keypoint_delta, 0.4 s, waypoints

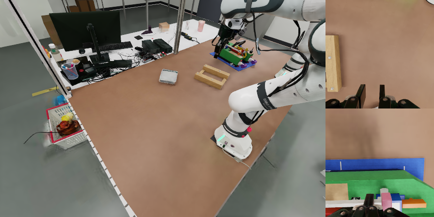R 720 572 1495, 0 100 0, -54 0 84, 0. L 364 399 832, 0 100 0, -58 0 -82, 24. Camera 752, 5 74 67, 100 -7 0

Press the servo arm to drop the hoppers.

R496498502507500496501500504 L500500500498500496502500504
